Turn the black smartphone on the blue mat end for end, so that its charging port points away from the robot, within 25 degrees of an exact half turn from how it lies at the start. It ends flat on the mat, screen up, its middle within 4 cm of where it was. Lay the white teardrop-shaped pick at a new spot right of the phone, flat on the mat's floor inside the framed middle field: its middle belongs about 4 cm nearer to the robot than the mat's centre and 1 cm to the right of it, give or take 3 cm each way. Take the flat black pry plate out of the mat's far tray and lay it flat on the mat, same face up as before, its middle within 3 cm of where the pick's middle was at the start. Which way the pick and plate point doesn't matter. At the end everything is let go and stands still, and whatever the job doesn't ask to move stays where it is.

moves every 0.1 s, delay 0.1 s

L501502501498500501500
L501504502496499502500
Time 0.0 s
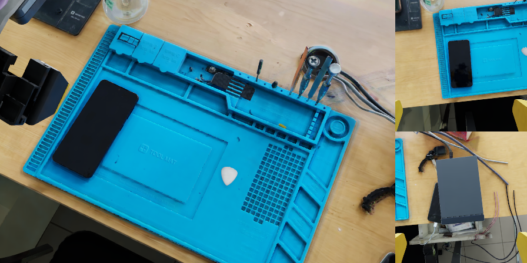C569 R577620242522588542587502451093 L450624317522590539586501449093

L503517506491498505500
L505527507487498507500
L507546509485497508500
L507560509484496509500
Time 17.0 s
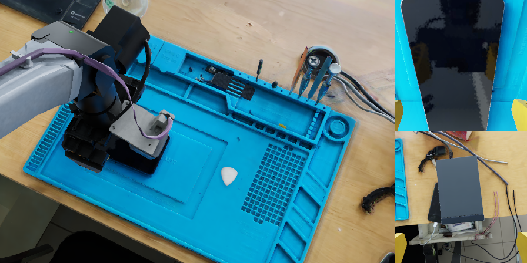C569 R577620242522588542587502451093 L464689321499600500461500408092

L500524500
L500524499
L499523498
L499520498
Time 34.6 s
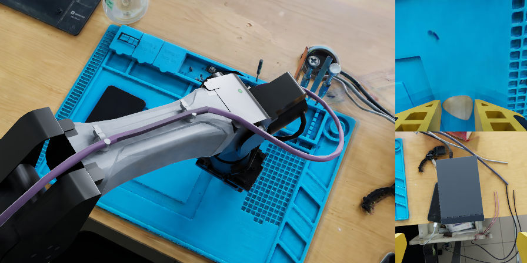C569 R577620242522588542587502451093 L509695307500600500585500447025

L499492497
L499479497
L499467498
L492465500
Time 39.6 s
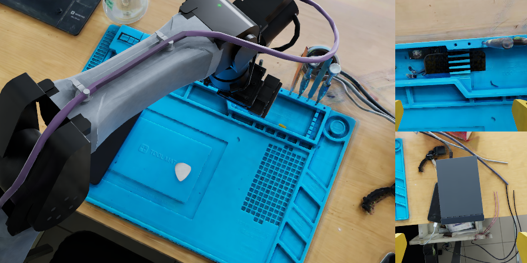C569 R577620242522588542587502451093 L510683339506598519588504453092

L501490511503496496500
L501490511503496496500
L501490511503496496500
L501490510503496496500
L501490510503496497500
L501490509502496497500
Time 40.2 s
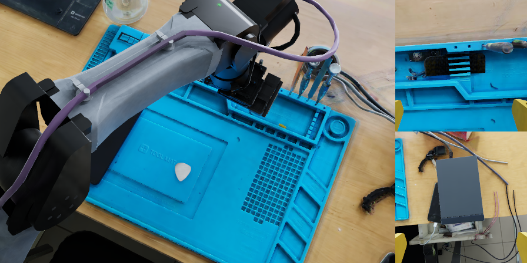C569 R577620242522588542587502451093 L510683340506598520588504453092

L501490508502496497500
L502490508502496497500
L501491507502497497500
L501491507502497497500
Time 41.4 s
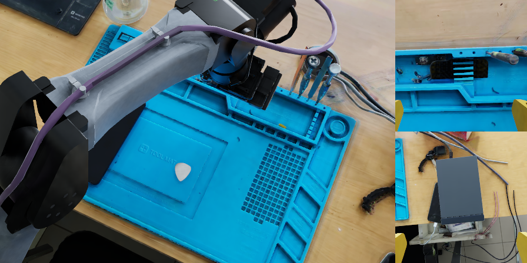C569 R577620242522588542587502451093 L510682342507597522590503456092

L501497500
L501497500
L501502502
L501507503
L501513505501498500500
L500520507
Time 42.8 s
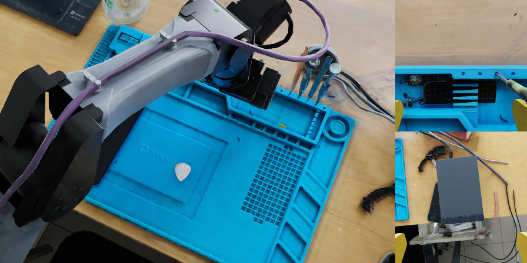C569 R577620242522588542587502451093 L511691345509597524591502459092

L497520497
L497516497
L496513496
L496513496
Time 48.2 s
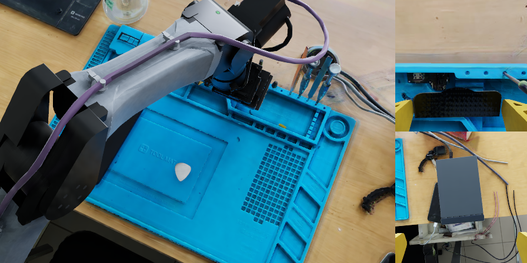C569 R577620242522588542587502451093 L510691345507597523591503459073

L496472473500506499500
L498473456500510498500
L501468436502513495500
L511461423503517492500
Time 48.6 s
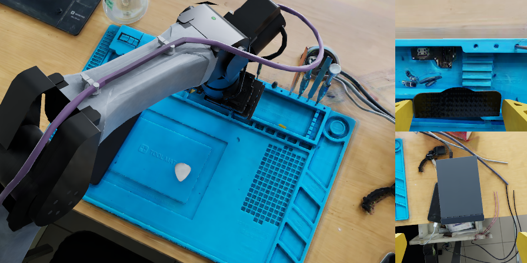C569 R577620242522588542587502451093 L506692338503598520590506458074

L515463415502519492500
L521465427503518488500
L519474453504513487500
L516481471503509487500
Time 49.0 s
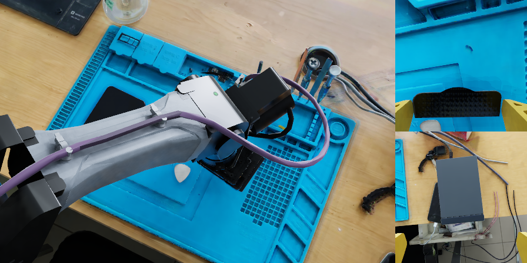C569 R577620242522588542587502451093 L505690311503599517581508441074

L516489488503505488500
L516493496502503488500
L516494500502502488500
L517497500502502489500
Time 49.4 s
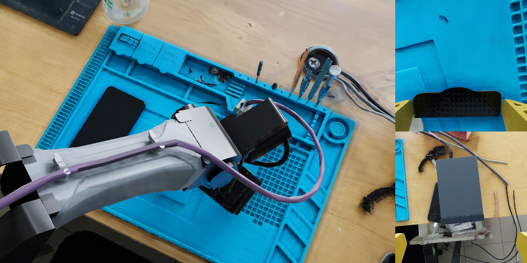C569 R577620242522588542587502451093 L505694306505598518578507438074

L516495500501502490500
L515497499501502490500
L515497499501502491500
L516496500501502491500
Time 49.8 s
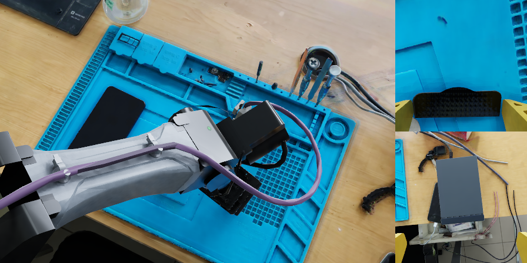C569 R577620242522588542587502451093 L505694306507598519578506438074

L515496500500502491500
L515496500500502491500
L515496499500502491500
L516496499500502491500
L516496499500502492500
L515496500500502492500
L515496500500502491514
L515496500500502491514
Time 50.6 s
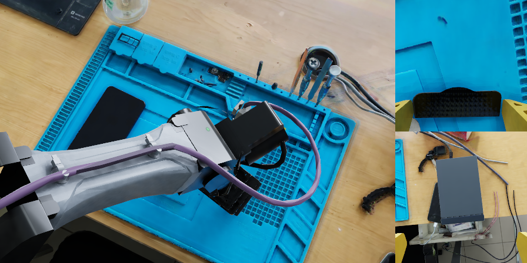C569 R577620242522588542587502451093 L505694306507598519579507439078

L517497499500502491510
L520497496500503491500
L520497496500503491500
L520497496500503491500
L520486496500503491500
L520475496500503491500
L520451496500503491500
L519428496500503491500
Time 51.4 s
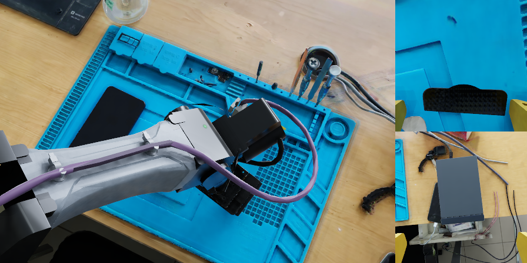C569 R577620242522588542587502451093 L505693307507598520579507439087

L511418492500503491500
L497418485499503492500
L484437477498503494500
L481454475498503494500
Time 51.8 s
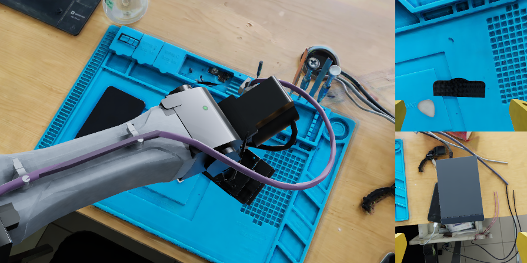C569 R577620242522588542587502451093 L506677307510597521579505439087

L484468477498503495500
L486478478498503496500
L493480483498503495500
L498479486498502494500
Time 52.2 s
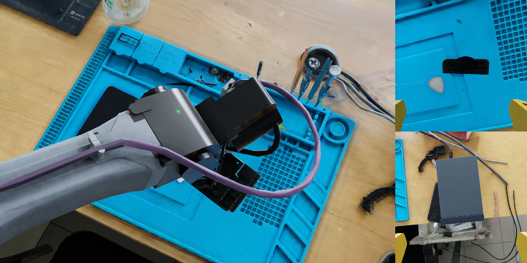C569 R577620242522588542587502451093 L501674304509597521579506439087

L501477489499502493500
L502476489499502493500
L502476489499502493500
L502476489499502493500
L502476489499502493500
L502476489499502493500
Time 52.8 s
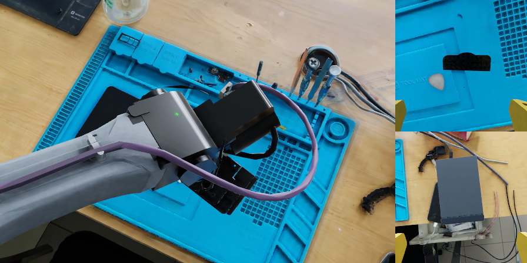C569 R577620242522588542587502451093 L501674303509598520579505438087

L503478491500502493500
L502484494500501495500
L502492497
L501498499
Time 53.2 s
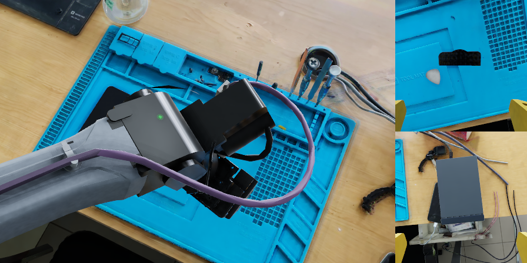C569 R577620242522588542587502451093 L501669301514597520578501437087

L501498499
L502498500
L502498500
L502498500
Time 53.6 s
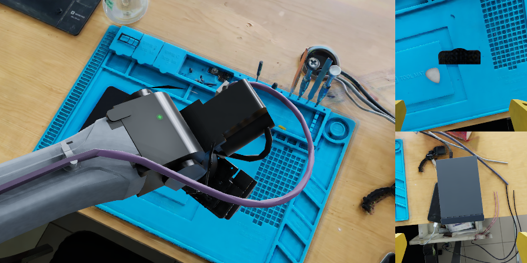C569 R577620242522588542587502451093 L501669301514597519578501437087

L502498500
L502498500
L502498500
L502498500
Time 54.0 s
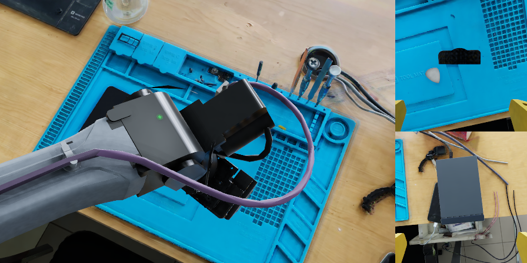C569 R577620242522588542587502451093 L501669301514597519578501437087

L502498500
L502498500
L502498500
L502498500
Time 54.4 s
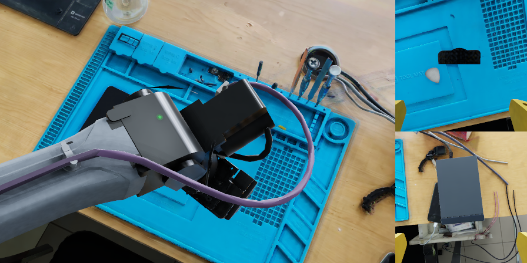C569 R577620242522588542587502451093 L501669301514597519578501437087

L501498501
L501498501
L501498501
L501498501
L501498501
L501498501
L501498501
L501498501
L501498501
L501498501
L501498501
L501498501
L501498501
done
